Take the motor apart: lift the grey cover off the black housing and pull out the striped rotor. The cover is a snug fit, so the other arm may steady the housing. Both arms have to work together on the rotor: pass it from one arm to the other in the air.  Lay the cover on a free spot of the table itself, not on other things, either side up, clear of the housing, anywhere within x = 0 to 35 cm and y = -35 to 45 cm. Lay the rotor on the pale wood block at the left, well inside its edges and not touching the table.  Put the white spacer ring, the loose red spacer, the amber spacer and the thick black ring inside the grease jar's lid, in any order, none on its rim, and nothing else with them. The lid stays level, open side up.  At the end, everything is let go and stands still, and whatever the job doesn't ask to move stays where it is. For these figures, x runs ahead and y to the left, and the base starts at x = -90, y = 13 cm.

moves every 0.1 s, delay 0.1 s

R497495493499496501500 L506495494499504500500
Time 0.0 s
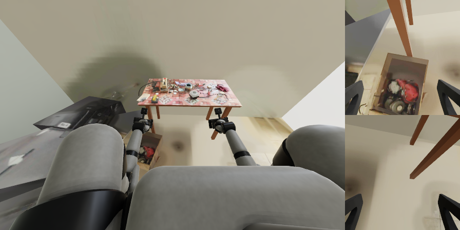C546 R586659383513566574598479501089e578606264 L444660384487565575598520499089e454606265

R493491486498491501500 L510488488499508500500
R489480470497482502500 L522477474499516498500
R485478455495476503500 L528475460496522498500
R484475447494472503500 L534473453495526499500
R487475446494472502500 L535472452495526499500
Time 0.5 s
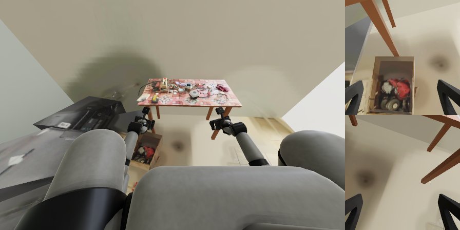C546 R580648372489567573595485528089e589604254 L455649374507567573596516476089e446605255

R485472446494471502500 L535470453496526498500
R482473445494471503500 L534470453496526498500
R481473446494471503500 L532469453495526499500
R479474446494470504500 L536469452495526498500
R480479451495474504500 L536469453496526498500
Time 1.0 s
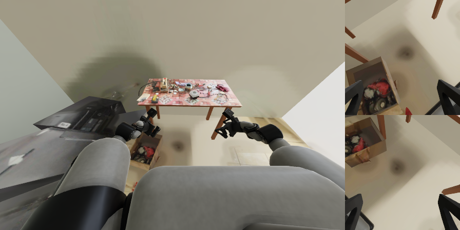C546 R572628345450570551566494574089e609590235 L475631349544571555573508432089e425588246

R484483457495478503500 L537470452496527498500
R487490469496485502500e506488487 L528470455496525501500e446341556
R491493481498490501500e505490493 L518464459496523502500e473362544
R495499490498495501500 L501470474498514504500e492408521
R497501495 L497476492502508504500e500453506
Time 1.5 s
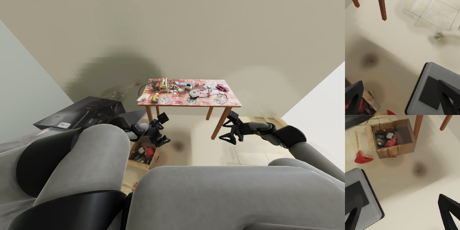C546 R568622333438571535548499588089e612584228 L492622329563572529545497411089e408552256

R498501498 L500488499502504501500
R498501498 L501497499
R498501498
R499501498
R499501498
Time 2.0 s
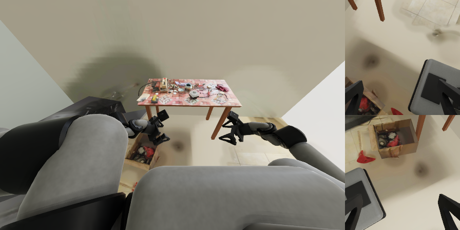C546 R568622333438571534547500588089e612584228 L492617328564572528540499409089e408542258

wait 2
B505499501
B509498501
B514497501
B517496501
B519495501
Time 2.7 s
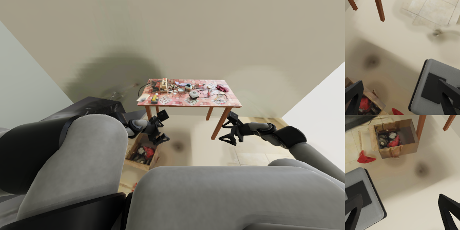C546 R566618336438571534548500588089e610579231 L490612332564572527539499408089e406537262

B519495501
B519495501
B519495501
B519495501
B519496501
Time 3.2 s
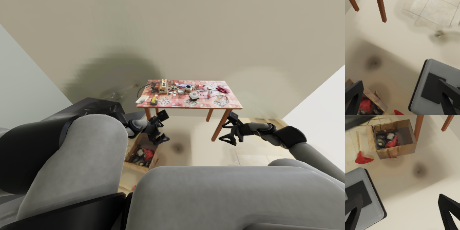C546 R568620333438571534548500588089e612581228 L492614330564572527539499408089e408539260

B519496501
B519496501
B519495501
B519495501
B519495501
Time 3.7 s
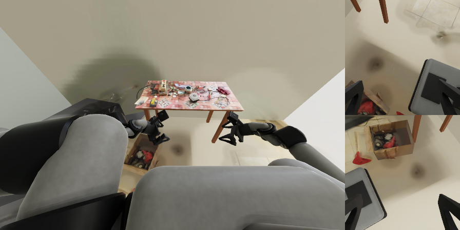C546 R566622333438571534548500588089e610583228 L490617330564572527539499408089e406542260

B519495501
B519495501
B519495501
B519496501
B519496501
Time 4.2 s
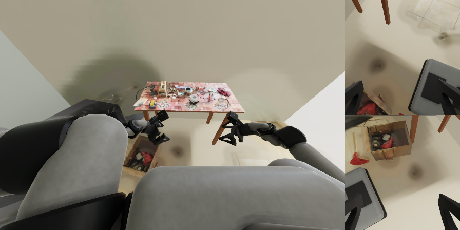C546 R569619333438571534548500587089e612581228 L493614330564572526539499408089e409539260

B519496501
B519495501
B519495501
B519495501
B519495500
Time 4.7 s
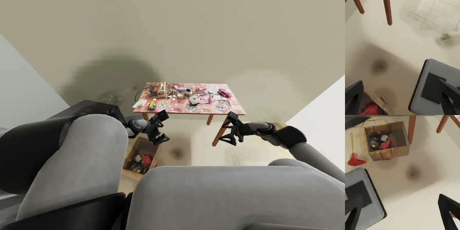C546 R566617337438571534547500588089e610578233 L490612333564572527540499408089e407537263

B518495500
B518495501
B518496501
B519496501
B519496501
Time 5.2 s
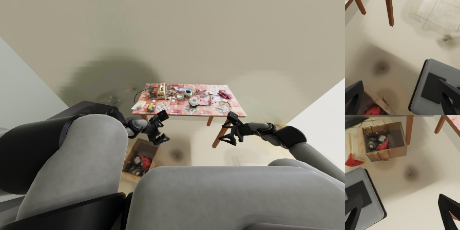C546 R567621331438571533547500588089e612583227 L492616327564572527540499408089e408541257

B519495501
B519495501
B519495501
B519495501
B519495501
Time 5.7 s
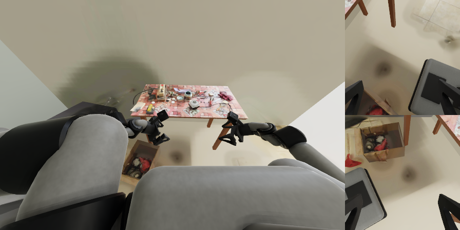C546 R568620334438571534548500588089e612582229 L492615330564572527539499408089e408540260

B519495501
B519495501
B519496501
B519496501
B519496501
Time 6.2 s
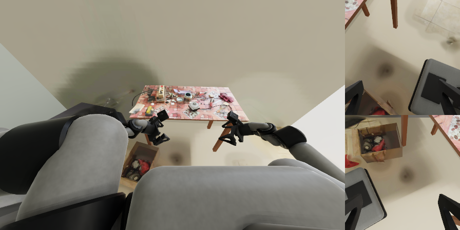C546 R566621335438571534547500588089e611582230 L491615331564572527540499408089e407540260

B519495501
B519495501
B519495501
B519495501
B519495501
